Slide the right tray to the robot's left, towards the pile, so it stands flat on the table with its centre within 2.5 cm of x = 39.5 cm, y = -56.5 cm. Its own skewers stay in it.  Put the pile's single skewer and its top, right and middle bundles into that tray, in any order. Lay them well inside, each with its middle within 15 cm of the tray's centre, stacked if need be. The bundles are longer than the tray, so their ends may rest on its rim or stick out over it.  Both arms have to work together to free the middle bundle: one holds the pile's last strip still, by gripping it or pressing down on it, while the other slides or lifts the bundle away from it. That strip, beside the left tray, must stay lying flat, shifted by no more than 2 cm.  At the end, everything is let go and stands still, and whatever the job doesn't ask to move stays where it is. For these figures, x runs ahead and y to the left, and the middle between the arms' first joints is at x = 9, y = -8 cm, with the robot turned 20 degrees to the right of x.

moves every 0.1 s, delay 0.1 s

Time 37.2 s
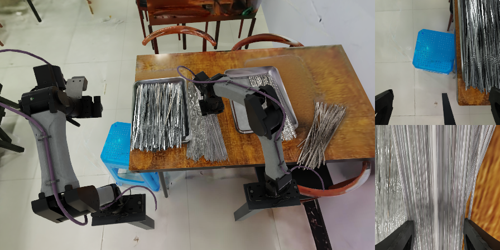C561 R521726391503599510598495519044 L410660357498588548600500505090

R502427525512503510490
R510431533514502509490
R515438536514501509490
R517442536513500508490
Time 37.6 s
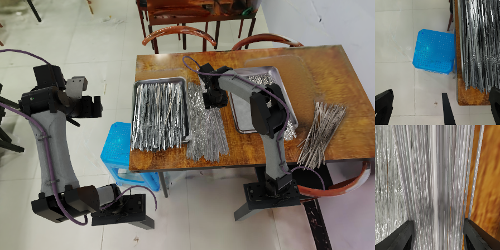C561 R526719396502599512599497515044 L410660357498588548600500505090

R520445540514500508490
R521447543514499507490
R520451544514498507490
R520453545514498507490
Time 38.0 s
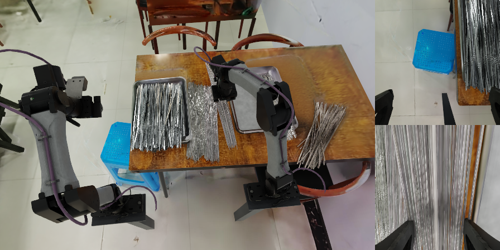C561 R536715404501599514599497512044 L410660357498588548600500505090

R521459546513498506490
R521464543512498505490
R521466543511498505490
R522463544512498505490
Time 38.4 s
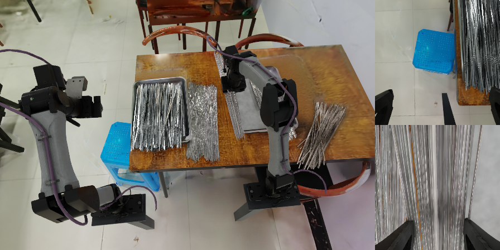C561 R546713414501598518599498510044 L410660357498588548600500505090

R521461545513498505490
R522459546514498505490
R523459545514498505490
R521460543513498504490
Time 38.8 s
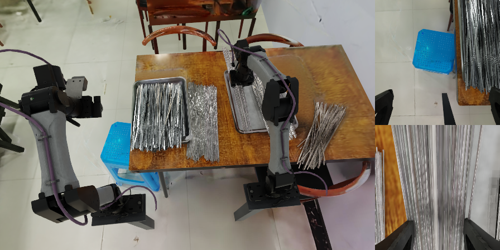C561 R556714424501598519600498508044 L410660357498588548600500505090

R519468540513498504490
R517475537513498504490
R508488529513497504490
R501494525513497504490
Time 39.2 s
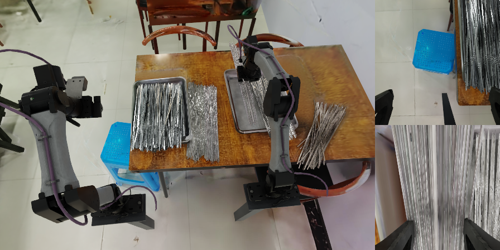C561 R565717431501598520600497506044 L410660357498588548600500505090

R495488524515497505490
R493486522514497505490
R491483523514498505490
R492477524514498504490
